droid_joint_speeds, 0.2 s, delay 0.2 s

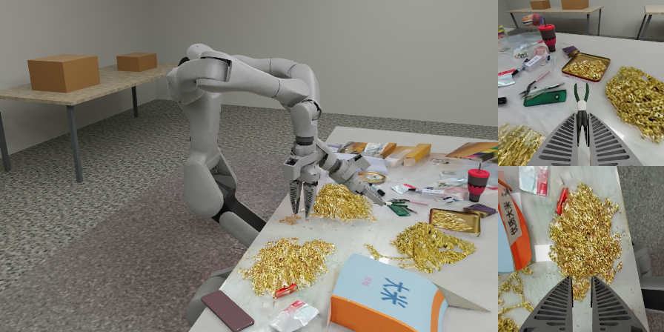R joints 40 -54 -132 -118 -121 61 -41, 188 -241 180, 0 3 -100, -96 27 1, 34. L joints -12 4 141 -91 -155 -42 62, 416 115 98, 69 34 -64, 40 -91 -5, 17. Base. Camera 485 -1616 849, -31 89 -34, 94 33 0

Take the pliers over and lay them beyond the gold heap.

[0.08, -0.05, -0.08, 0.01, 0.00, 0.01, 0.00, 0.71, 0.48, -0.16, 0.04, 0.68, 0.01, 0.03, -0.17, 0.91, 0.000, 0.000, 0.00]
